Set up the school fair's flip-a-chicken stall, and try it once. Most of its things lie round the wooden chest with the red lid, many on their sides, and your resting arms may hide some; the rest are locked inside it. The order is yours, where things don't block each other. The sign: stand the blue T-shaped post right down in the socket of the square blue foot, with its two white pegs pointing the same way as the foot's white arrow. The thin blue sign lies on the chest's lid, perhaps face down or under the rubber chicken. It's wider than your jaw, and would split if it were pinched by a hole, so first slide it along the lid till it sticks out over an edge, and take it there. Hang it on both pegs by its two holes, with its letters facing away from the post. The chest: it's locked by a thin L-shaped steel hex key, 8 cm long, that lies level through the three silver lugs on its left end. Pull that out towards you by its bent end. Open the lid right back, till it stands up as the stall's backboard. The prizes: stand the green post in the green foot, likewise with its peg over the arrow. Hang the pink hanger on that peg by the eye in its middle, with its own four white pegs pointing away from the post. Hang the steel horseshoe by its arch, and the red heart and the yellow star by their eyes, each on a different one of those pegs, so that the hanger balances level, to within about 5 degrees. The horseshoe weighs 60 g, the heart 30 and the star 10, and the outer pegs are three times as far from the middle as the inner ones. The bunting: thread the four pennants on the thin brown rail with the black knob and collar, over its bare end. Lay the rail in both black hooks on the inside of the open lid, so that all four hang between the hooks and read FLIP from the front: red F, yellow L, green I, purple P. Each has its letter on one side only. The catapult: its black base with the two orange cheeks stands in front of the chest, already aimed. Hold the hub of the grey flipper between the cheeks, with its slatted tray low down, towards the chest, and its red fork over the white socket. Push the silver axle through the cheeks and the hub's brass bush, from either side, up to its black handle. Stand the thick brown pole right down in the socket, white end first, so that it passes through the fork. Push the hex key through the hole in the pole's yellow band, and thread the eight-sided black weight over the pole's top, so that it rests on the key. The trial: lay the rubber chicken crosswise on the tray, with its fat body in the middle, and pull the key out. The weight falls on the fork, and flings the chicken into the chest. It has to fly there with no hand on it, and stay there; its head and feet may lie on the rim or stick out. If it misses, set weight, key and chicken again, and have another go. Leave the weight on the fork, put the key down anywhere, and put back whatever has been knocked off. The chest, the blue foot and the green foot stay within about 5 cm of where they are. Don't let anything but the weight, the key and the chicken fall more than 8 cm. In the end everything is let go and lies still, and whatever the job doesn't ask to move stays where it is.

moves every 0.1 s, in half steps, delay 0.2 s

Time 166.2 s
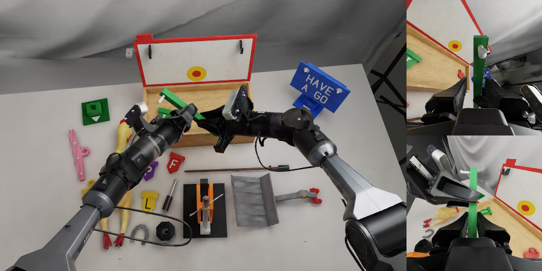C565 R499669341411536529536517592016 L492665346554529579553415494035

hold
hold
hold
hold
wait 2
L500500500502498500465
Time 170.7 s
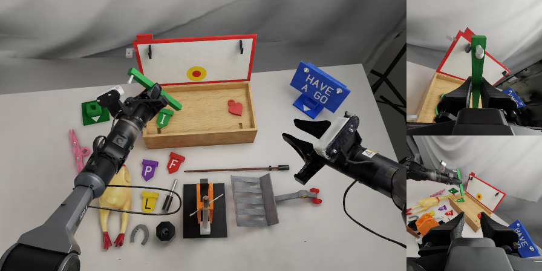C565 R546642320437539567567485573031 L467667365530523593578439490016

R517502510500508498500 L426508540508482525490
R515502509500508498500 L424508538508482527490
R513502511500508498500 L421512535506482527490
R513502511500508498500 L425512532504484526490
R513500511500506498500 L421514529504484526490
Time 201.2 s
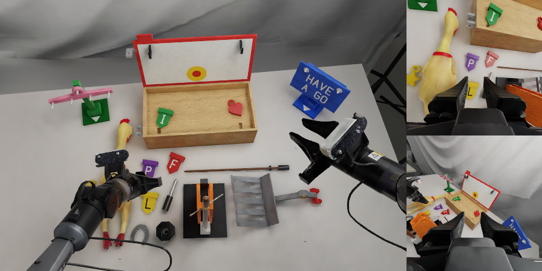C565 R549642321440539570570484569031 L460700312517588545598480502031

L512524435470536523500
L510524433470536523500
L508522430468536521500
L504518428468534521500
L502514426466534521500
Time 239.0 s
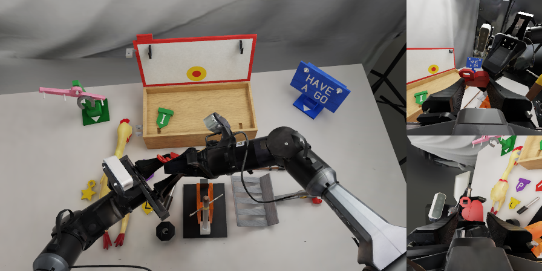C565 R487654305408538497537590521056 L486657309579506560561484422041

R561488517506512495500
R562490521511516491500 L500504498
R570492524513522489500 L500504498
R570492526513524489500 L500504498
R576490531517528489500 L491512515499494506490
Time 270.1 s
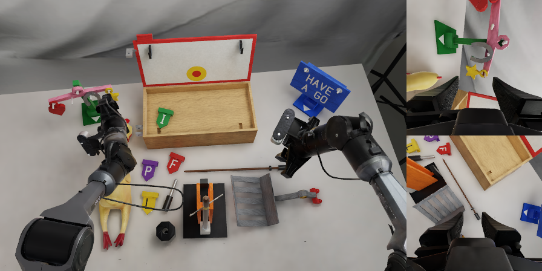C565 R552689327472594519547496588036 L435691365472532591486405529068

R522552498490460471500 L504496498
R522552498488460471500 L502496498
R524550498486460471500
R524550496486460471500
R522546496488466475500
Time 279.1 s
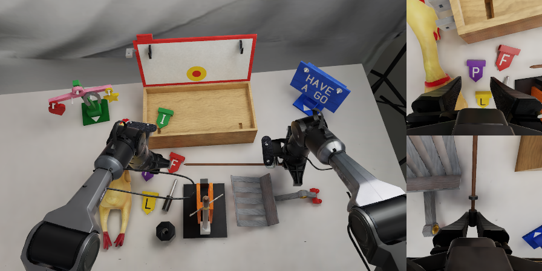C565 R561709327503600502506497600014 L460712326502599510599500483058

R496428451514532495490
R496440457512526497490
R492440455516528497490
R489440447520530500490
R493452459518526500490
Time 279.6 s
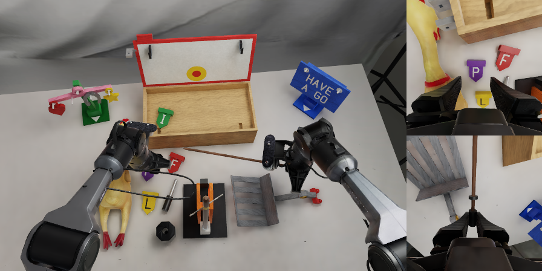C565 R560697319508599510523488597014 L460712326502599510599500483058

R493458459518526502490
R495464459520526502490
R497466460518526502490
R499472466518522504490
R502478472516520503490
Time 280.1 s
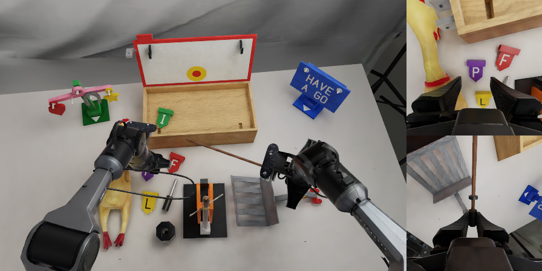C565 R559690309512597520540477589014 L460712326502599510599500483058

R504482476514518503490
R504484482514516503490
R501486486514514503490
R503488488512512503490
R505488488510512501490
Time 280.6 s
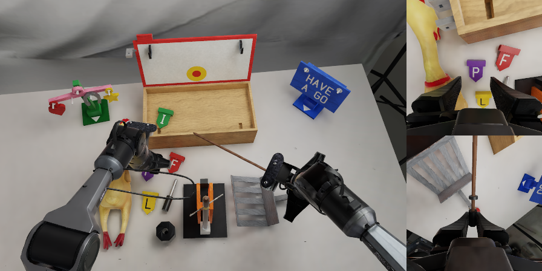C565 R559688303515596525550471581014 L460712326502599510599500483058

R507490489510512501490
R507490493508510501490
R504490496506506503490
R502490500506502503490
R502490502
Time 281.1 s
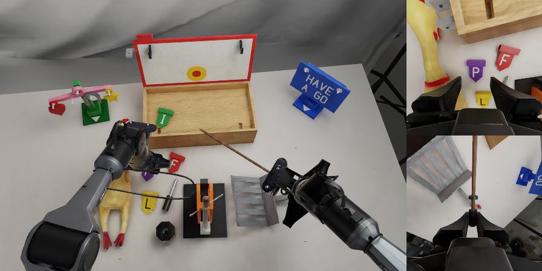C565 R560688301517594528555467577014 L460712326502599510599500483058

R500490502
R500490504
R500490504
R498490504
R498490504
R500490504
R500490504
R500490504
R500490504
R498490504
R498492502
R500494502
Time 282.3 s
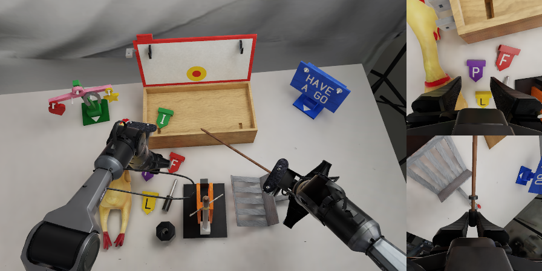C565 R561687300517594529555467576014 L460712326502599510599500483058

R500496502
hold
R500496502
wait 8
L500518500
L500538502
L502552502
L503554508
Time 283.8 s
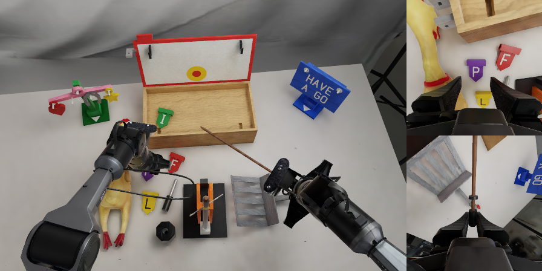C565 R561687301517594530555466576014 L459715326501600509599500483058

L503544508
L503536510
L503520508
L503508508
L501500506
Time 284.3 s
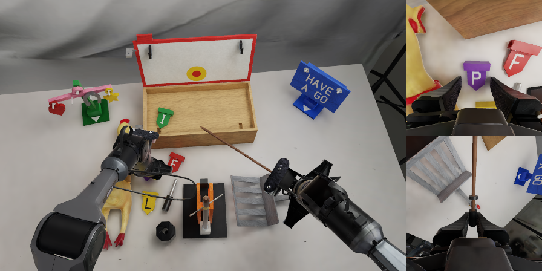C565 R561687301517594530555466576014 L460724326501600508599500483058

L501498506
L501498506502500498460
L501500506502500498460
L501500506502500498460
L501498506502500498466
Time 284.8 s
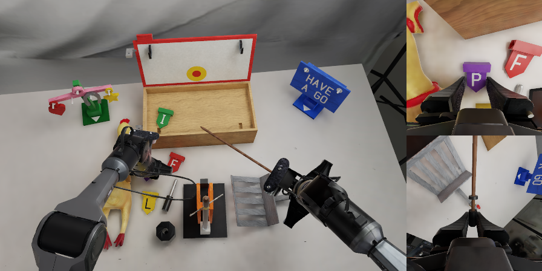C565 R561687301517594530555466576014 L460724326501600508598500483035

L501498506502498498466
L501498506502498498466
L503474506
L503448506
L509418511506502499490
L517396516512504497490
L536380523522512496490
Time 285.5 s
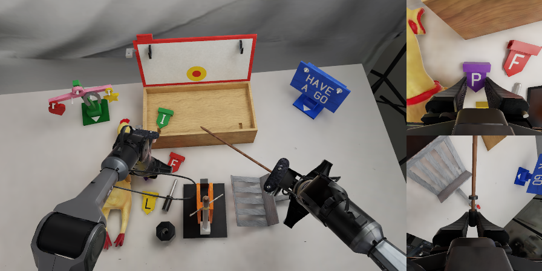C565 R561687301517594530555466576014 L460720326501600508598500482035

L552374527531518495490
L562374527535528493490
L564378530537532493490
L557398533533538493490
L553416539531540493490
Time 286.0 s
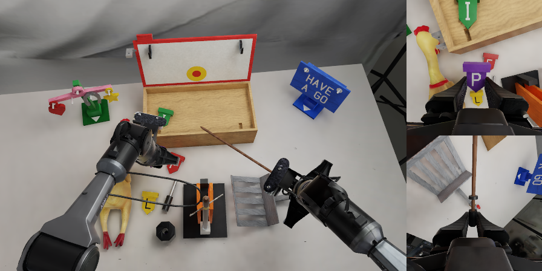C565 R561687301517594530555466576014 L469698330507597523595501469035

L549444558529540490490
L548460570527534488490
L538474566523526488490
L536482553519516490490
L532480547517508489490
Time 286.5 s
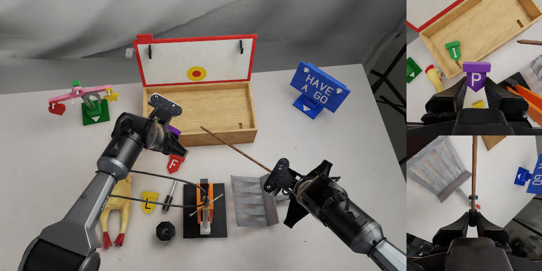C565 R561687301517594530555466576014 L479688339519592535584504445035

L530476543515502489490
L529476537513502489490
L521478530513502491490
L521480518511500493490
L521482508508500495490
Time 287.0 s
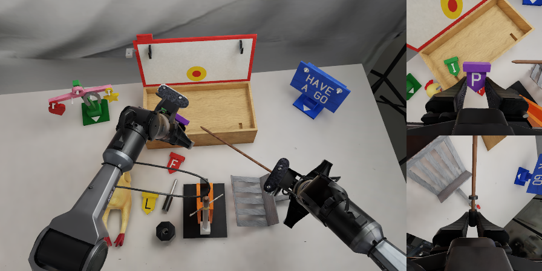C565 R561687301517594530555466576014 L483688345524589540581504442035

L524482502506498495490
L524482500506498495490
L520482498506498495490
L514482501506498497490
L508482503506498497490
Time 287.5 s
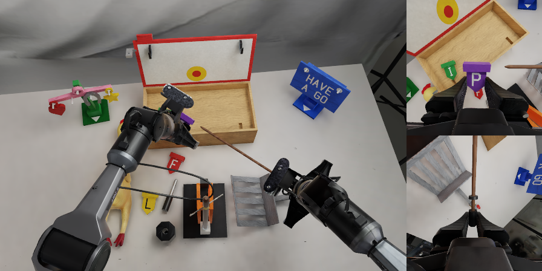C565 R561687301517594530555466576014 L486688345525588541581504441035

L505480506506498497490
L503480506506498497490
L503480506506498497490
L503480506506498497490
L501480506506498497490
L503480506506498497490
L503480506506498497490
L501480508506498497490
L503480508506498497490
L503480506506498497490
L503480508506498497490
L503480508506498497490
L504482502504498498490
L506484497
L509484493502496500490
L506484495
L504484498
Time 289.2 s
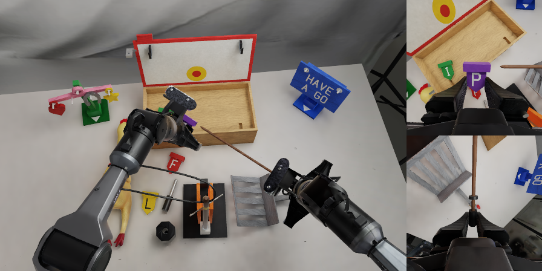C565 R561687301517594530555466576015 L488688344525588540581503442035

L502482502
L500482504
L500482502
L502482504
L502482504
L502482504
L502482504
L502482504
L502480504
L502482502
L502486502
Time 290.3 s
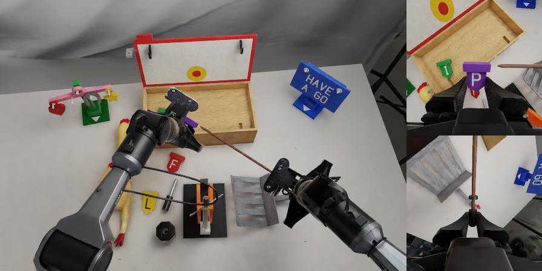C565 R561687301517594530555466576015 L488688343525588540582503442035

L502488502
L502490504
L502492504
L502490502
L502490502
L502492502
L502492502
L502490504
L500492504
L502490502
L502490502
L500492502
L500494502
L500494502
L500496502
L500496502
L502496502
L502494502
L502492504
L502492504
L500492504
L502492504
L502492504
L500492504
L502492502
L502492504
L500492504
L502492504
L502492502
L500492504
L502492504
L502492502
L502492504
L502492504
L502492502
L500492504
L502492502
L502492504
L502492504
L500492502
L502492502
L502492502
L500492504
L502492502
L502492502
L502492502
L502492502
L500492504
L500494502
L502494502
L500494502
L500496502
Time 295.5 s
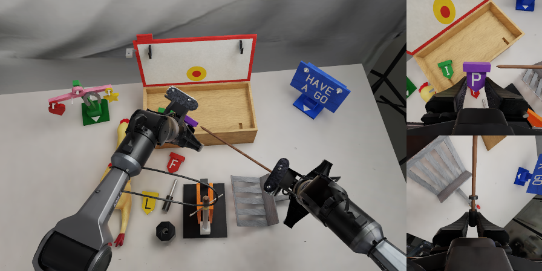C565 R561687301517594530555466576015 L488686343525588541582504443035

L500496502
L500496502
L500496502
L500496502
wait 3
L512500497
L523500490
L531500485
L534500481
L532504479
L534506475
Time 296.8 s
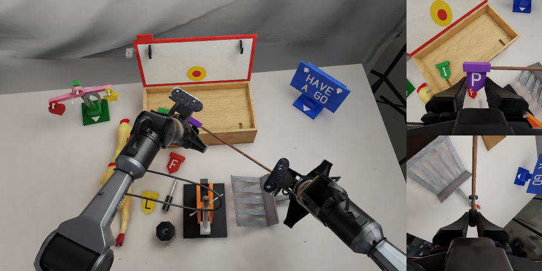C565 R561687301517594530556466576014 L492686341525588541582504443035

L534504477
L530506477
L519506486
L517504487
L515506487
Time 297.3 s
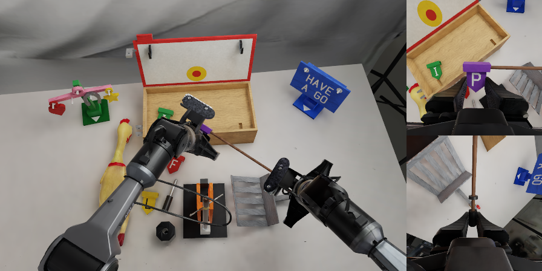C565 R561687301516594530556466576014 L498686337525588541582504443035

L517506485
L515506489
L513506491
L513504489
L515506489
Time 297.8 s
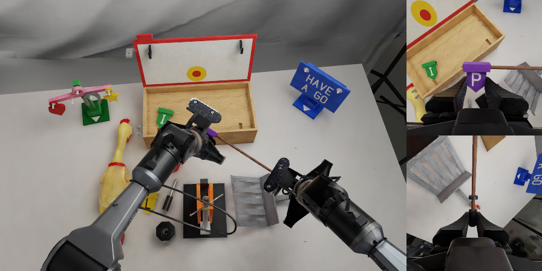C565 R561687301516594530556466576014 L501686335525588541582504443035

L513506489
L509504493
L504504496
L500504498
L500504498
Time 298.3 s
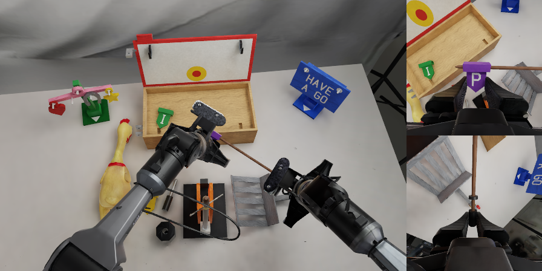C565 R561687301516594530556466576014 L503686333525588542582504443035

L500504498
L500504498
L500504498
L500504498
L500504498
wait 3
